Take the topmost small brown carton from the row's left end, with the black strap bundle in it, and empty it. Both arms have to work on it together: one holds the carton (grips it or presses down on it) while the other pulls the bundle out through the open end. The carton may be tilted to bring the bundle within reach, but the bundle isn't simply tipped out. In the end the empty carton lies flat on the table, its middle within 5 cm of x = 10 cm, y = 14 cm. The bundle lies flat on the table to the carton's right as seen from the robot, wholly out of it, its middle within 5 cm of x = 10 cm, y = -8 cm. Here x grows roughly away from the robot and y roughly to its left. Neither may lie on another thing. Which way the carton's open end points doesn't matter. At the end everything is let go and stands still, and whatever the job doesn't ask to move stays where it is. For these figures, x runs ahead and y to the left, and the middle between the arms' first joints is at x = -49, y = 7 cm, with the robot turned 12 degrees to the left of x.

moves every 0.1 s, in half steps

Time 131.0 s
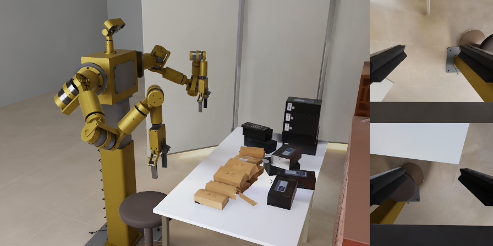C521 R473695601504600501464502407091e424644581 L533695826499600497462497407092e522649872

L504500483499500496500
R497500497 L507502467497500493500
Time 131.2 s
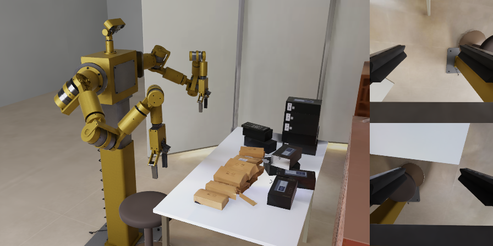C521 R474695601504600501464502407091e424644581 L534695825501600497462497407092e522649871

R497498497 L512502440495500487500e511482489
L518500416493500481500e516480479
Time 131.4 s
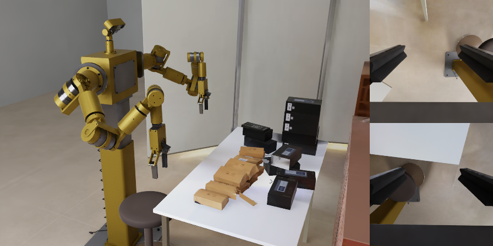C521 R474695601504600501464502407091e424644581 L536695817507600494463497407092e524648868

L527500400492500473500
L528500374489500470500
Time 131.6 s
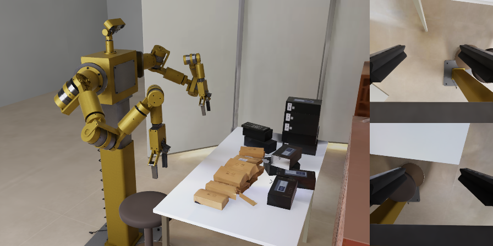C521 R474695601504600501464502407091e424644581 L539695809516599493464499407092e525647865

L524502365489502470500
L524502363489502470500
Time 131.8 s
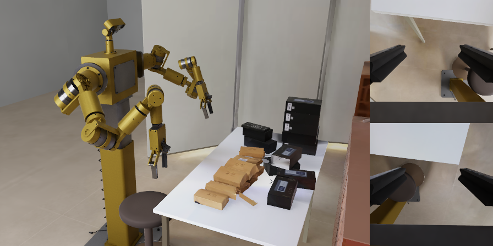C521 R473695601504600501464502407091e424644581 L544695792531594488465499407092e525649853

L520504371490502472500
L518504376490502474500
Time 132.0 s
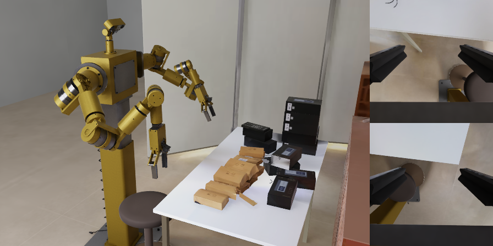C521 R473695601504600501464502407091e424644581 L547695781539591485465500406092e525649846

L522504375490502474500
L521504368490502472500
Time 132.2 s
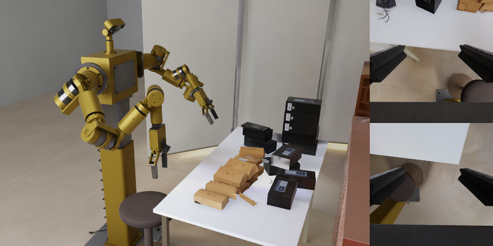C521 R473695601504600501464502407091e424644581 L551694765551584481465500406092e523650836

L523504368490500472500e466520414
L523504368491500471500e462518416
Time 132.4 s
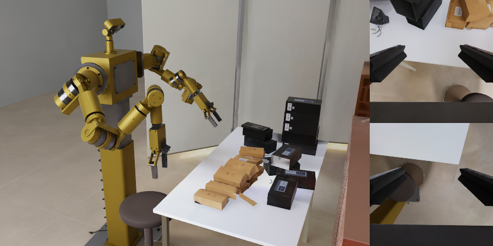C521 R473695601504600501464502407091e424644581 L556693750561576478466500406092e520651827

L516508372490500472500
L517504379490500474500
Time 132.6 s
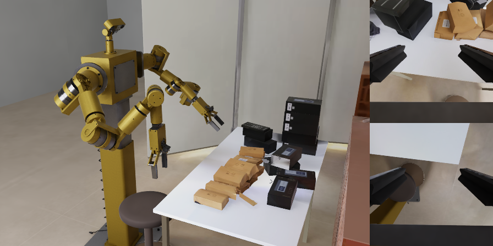C521 R473695601504600501464502407091e424644581 L558694737569568476467500406092e516652819

L521506379492500473500
L525506373492500473500
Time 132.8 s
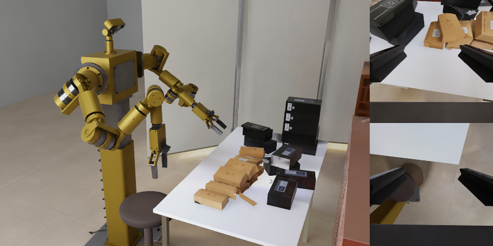C521 R473695601504600501464502407091e424644581 L562694724576559474467501406092e512652811

L532516390494500479500
L536520403494502485500
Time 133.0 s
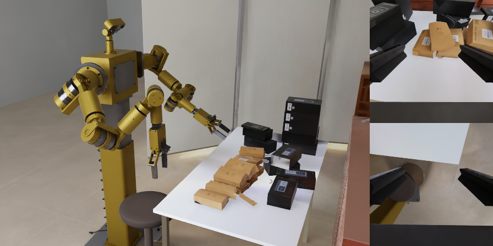C521 R473695601504600501464502407091e424644581 L565695715580554473467501405092e509651805

L538524430497502493500
L536526453
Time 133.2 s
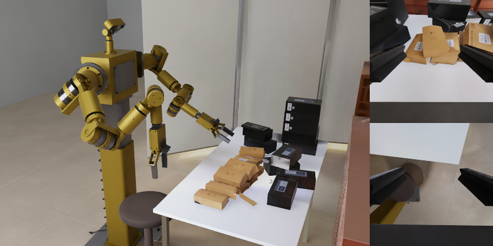C521 R473695601504600501464502407091e424644581 L571698706582551472467501406092e505649800

L527520469
L516514481
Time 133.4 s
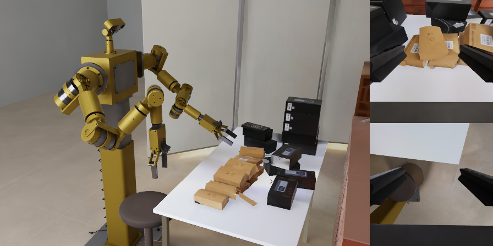C521 R473695601504600501464502407091e424644581 L574699704582550472467501406092e504648798

L503510490
L497506497
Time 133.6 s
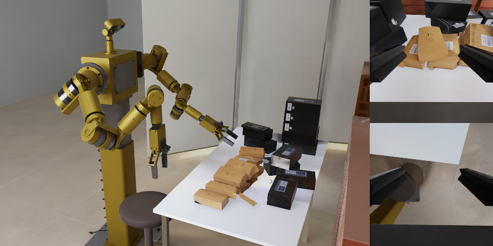C521 R473695601504600501464502407091e424644581 L575700703582550472467501406092e504648797

L495506498
L495506498
L495506498
L497506497
L497506497
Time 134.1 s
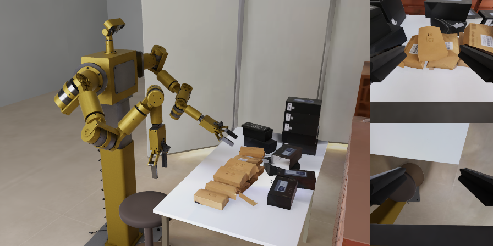C521 R473695601504600501464502407091e424644581 L575700703582550472467501406092e503648797

L496506500
L496506500
L495508498
L495508498
L495506498
L496506500
L495506498
L497504499
L497504499
L497504499
L497504499
L497504499
L497504499
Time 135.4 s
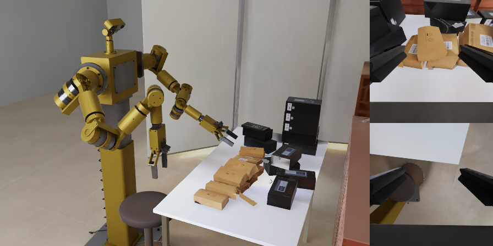C521 R473695601504600501464502407091e424644581 L574700702582550472467501406092e503648797

L498504501
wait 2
L504508499
L507518497501500497500
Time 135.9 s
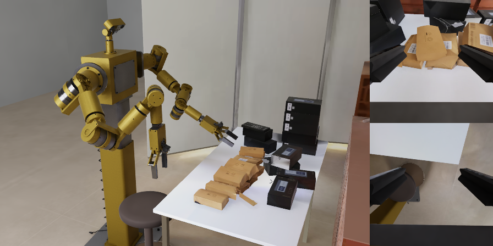C521 R473695601504600501464502407091e424644581 L575701702582550471467501406092e503648797

L518532496
L523542493504502500500
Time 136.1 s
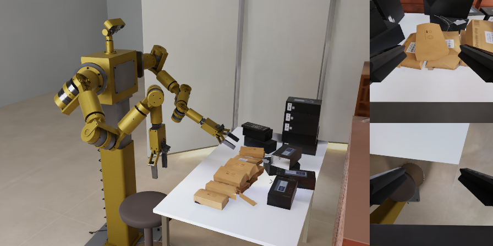C521 R473695601504600501464502407091e424644581 L577705701582550471466501406092e502649796

L523534493
L525524493
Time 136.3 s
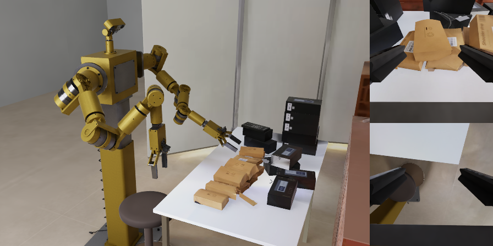C521 R473695601504600501464502407091e424644581 L580708701582550472466502406092e500649795

L524522491
L525520493
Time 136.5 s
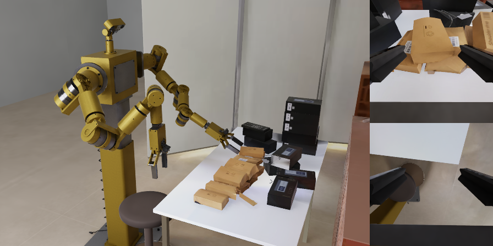C521 R473695601504600501464502407091e424644581 L583710700582550472466503406092e498649793

L517514494
L511508496
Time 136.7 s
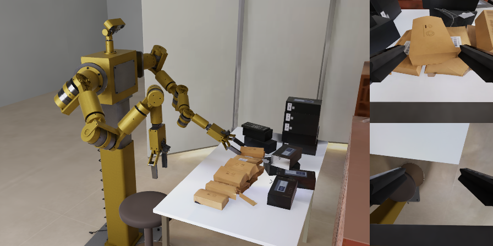C521 R473695601504600501464502407091e424644581 L585711699582550472466503406092e497649792

L505504496500500500494e503494497
L500502500500500500494e507494502
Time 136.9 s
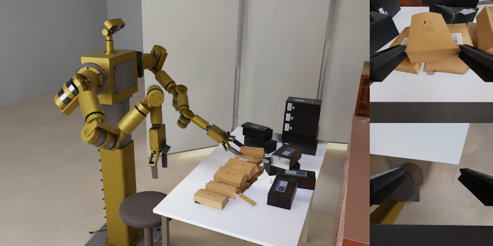C521 R473695601504600501464502407091e424644581 L584713699581551472466502406091e496649791

L502496499501502497489
L503500501499500498489
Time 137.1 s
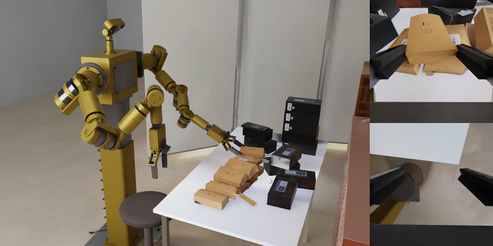C521 R473695601504600501464502407091e424644581 L584712698581550471465503406081e496648791

L500500500500500500489
L500500500500500500489
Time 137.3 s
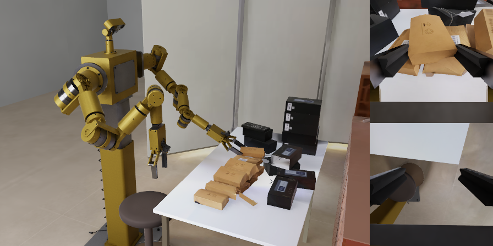C521 R473695601504600501464502407091e424644581 L584712698582550471465502406078e496648791

L502500499500500500489
L500502500500500500489
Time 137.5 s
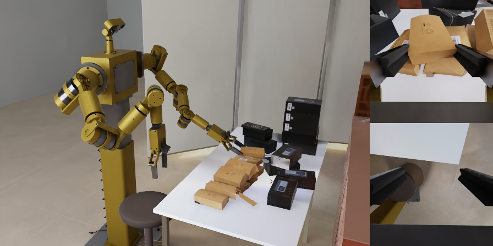C521 R473695601504600501464502407091e424644581 L585712699582550471466503406076e496648791

L500500500500500500494
L501500502500500500494
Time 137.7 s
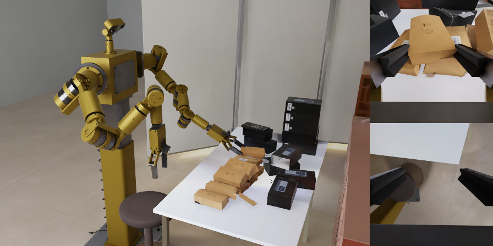C521 R473695601504600501464502407091e424644581 L585712699582550471466502406076e496648791

L500500500500500500494
L498502501500500500504
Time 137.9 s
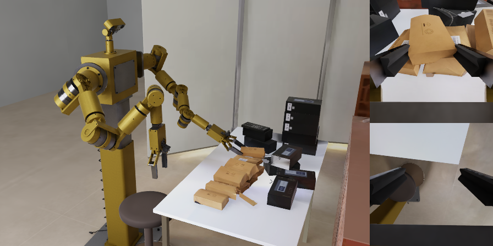C521 R473695601504600501464502407091e424644581 L585712698582550471465502406076e497648791

hold
hold
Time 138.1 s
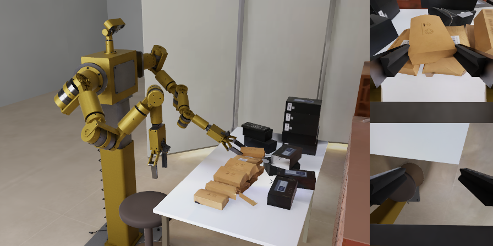C521 R473695601504600501464502407091e424644581 L584712698582550471465502406076e497648791

hold
hold
R504502505501496497500 L498494501
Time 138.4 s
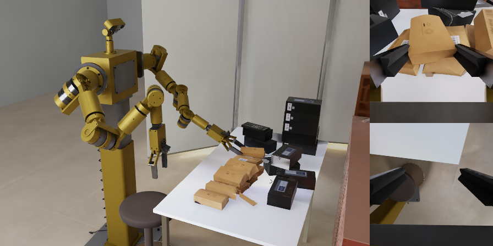C521 R473695601504600501464502407091e424644581 L584712698582550471465502406076e497648791

R511502511502492493500 L496488501
R520504520503484486492 L489472504
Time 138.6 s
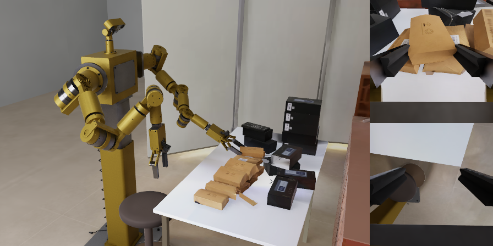C521 R475695603508600503469505405090e423644580 L583711699581550471466502406076e498648792

R528504530506476481492e464496473 L481460507
R530506534507474478488e456496467 L473452508
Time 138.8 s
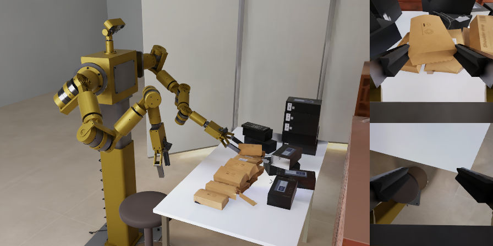C521 R479695606514599506477509403084e420644579 L581708700581550471466502406076e500647793

R528506528507472478493 L466448511
R530508536508470476489 L459452511500510500500
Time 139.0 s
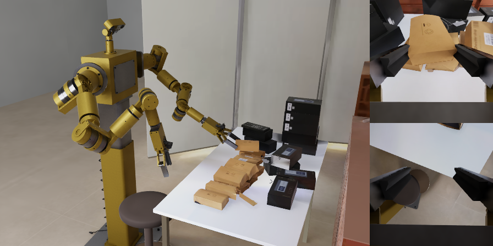C521 R482695610522597511489514402077e416645576 L577702701581551472466502406076e503646795

R533510537507470474493 L457458510500516500500e549492546
R531512538508468476488 L466476511499524498500e556498564
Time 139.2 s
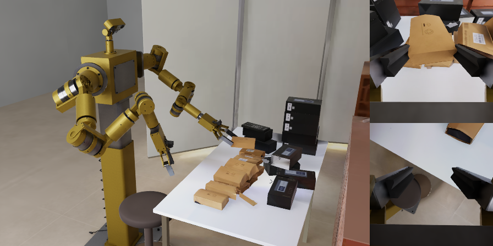C521 R487695615531594517503517402070e411648574 L572698702579551467460502408076e508645800

R532512539508468476492 L470488507501536497500
R529512538508470476489 L477500513503540497500
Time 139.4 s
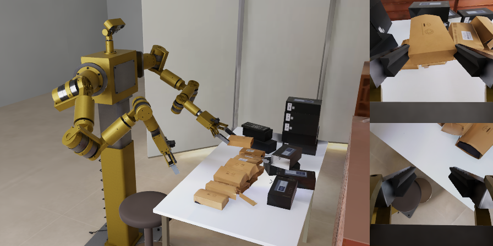C521 R492696620539588526521519404061e405651574 L567695701573549453444504417076e516646811

R527512537509472478494 L479502512503540497500
R529512538509472478489 L480506514503540497500
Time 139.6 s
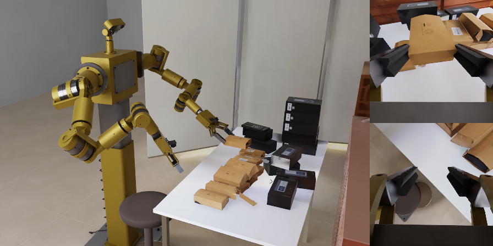C521 R495696624543585532531519407057e402653574 L565695701567549444434505425076e520646819

R532512541509470478492 L481504511501540497500
R533512543511470477488 L484504514501538497500
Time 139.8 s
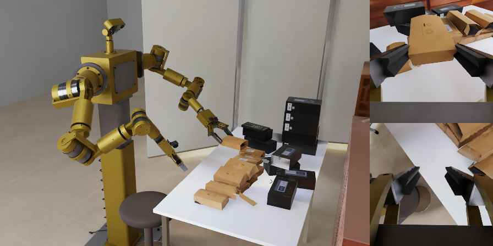C521 R500697629547578542548517414047e399658576 L560696701555549432420506440076e525644831

R536510544512468474493 L486502514502536495500
R536510544512468474489 L483504513502538495500
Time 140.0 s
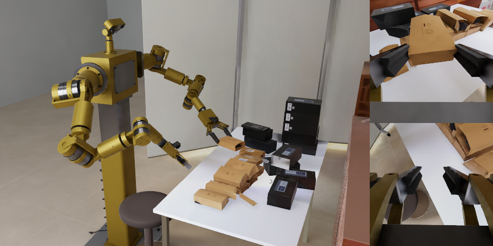C521 R503697632549573548557515420042e398660578 L558697701547549427414507449076e527643837

R536508546512470476492 L483502511501540497500
R537506548511470477488 L485502512503540497500
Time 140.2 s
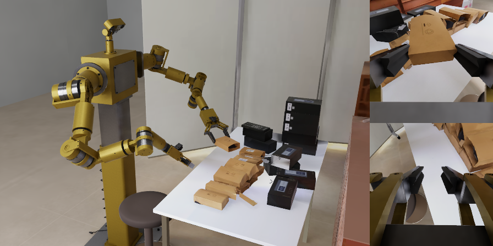C521 R506699637549566557568512428034e399664581 L553697701534548419407508465076e529640845

R539504547510470475493 L485498510502540495500
R538500545512470474490 L486498509500540496500
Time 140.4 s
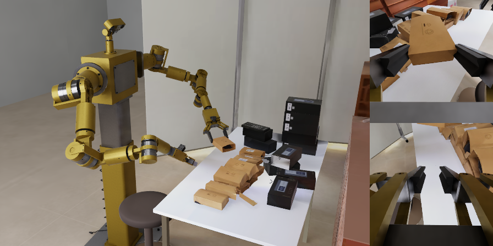C521 R511699643547558567580504440026e404667586 L549697702518549414402510485076e531635849

R538500545512472476493 L486498507502540495500
R541498547512472476489 L483498506502540495500
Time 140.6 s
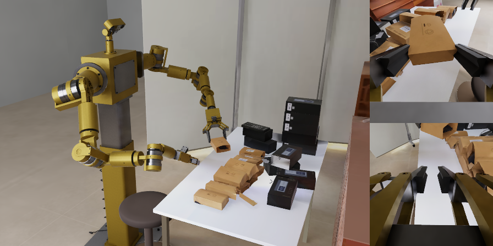C521 R515700647544551574586498450019e409667591 L546698702504549413401511502076e533630850

R542496549512470476492 L482496504500542496500
R540496551509474479492 L484498502502540495500
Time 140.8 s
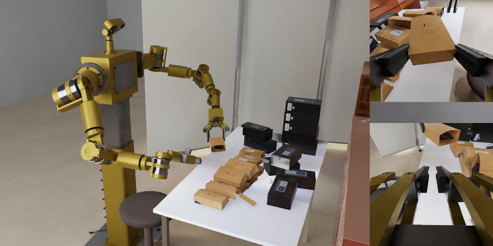C521 R518701652539545580591492460012e417666595 L544698704491550414402512518076e534626847

R540498549509480484500 L483498500502538493500
R531502550507488489500 L481498501500536496500
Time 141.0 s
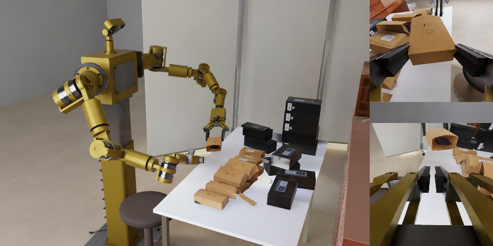C521 R522701657536541584593488466009e424664599 L541697704479550416406514532076e534624841

R527500550504494494500 L480502499501532497500e494490427
R517508547 L486502497500524496500e493494441
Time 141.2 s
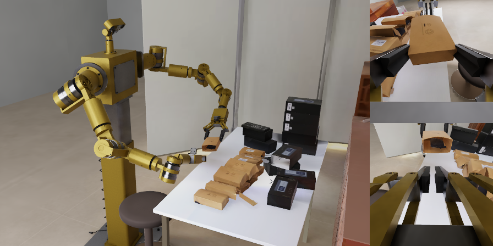C521 R524702661535539585594486467009e427663602 L539698704471550418410514540076e534624836

R514508544 L492502496503514497500
R509508531 L497502497502506499500
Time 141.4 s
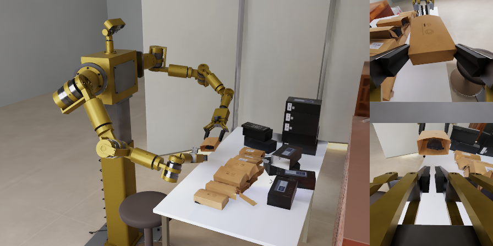C521 R526703665535539585594486467009e428663604 L539698704467552421412515546076e533624831

R505504519
R502500510
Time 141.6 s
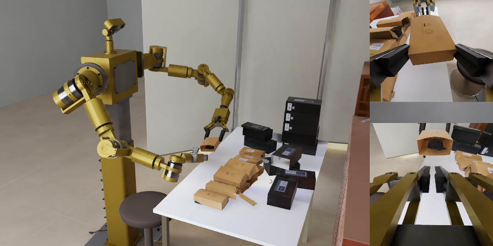C521 R526703667535539585594486468009e429664606 L539697704467552421413515546076e533624830

R500500504
hold
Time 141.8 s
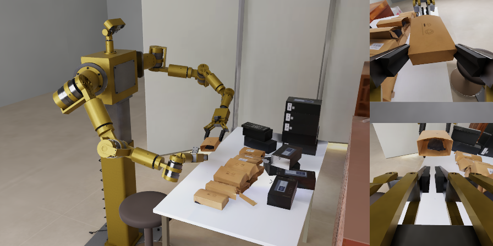C521 R526703667535539585594486468009e429664606 L539697704467552421413515546076e533624830

hold
R502502506 L498498501
R503502507 L497496499501500497500
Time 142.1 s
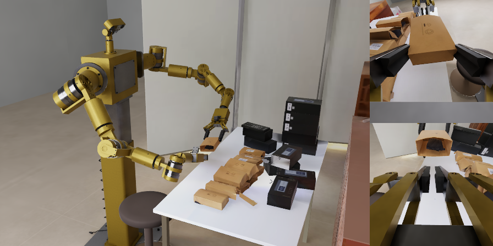C521 R526704668535539585594486468009e429664606 L538698703467552421413515547076e533623830

R504504516 L497486497511498494500
R504506522 L495474498519496493500
